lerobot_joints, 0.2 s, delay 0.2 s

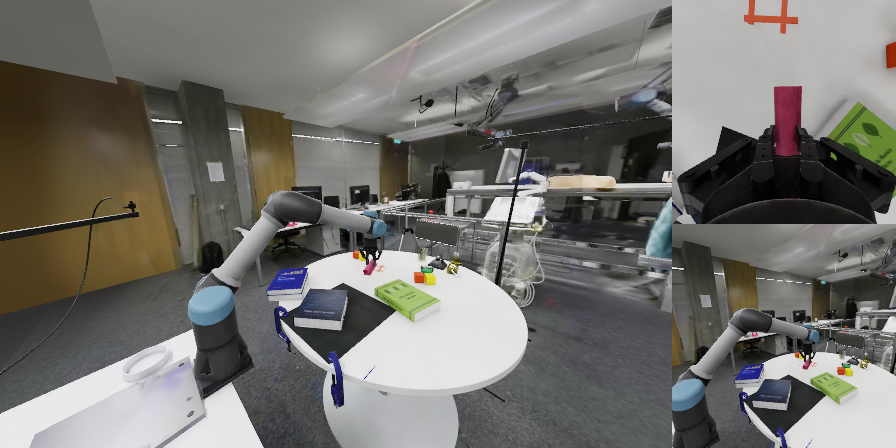R joints -190 -45 65 -109 -90 -32, 780 -8 131, -1 0 -100, 36 -93 0, 27. Camera -93 -663 590, 67 71 -20, 72 -69 -5
{"j1.pos": -190.5, "j2.pos": -45.1, "j3.pos": 64.5, "j4.pos": -109.2, "j5.pos": -90.0, "j6.pos": -31.6, "grip.pos": 32}

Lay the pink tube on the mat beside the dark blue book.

{"j1.pos": -190.8, "j2.pos": -45.6, "j3.pos": 65.2, "j4.pos": -109.7, "j5.pos": -90.0, "j6.pos": -32.0, "grip.pos": 0}
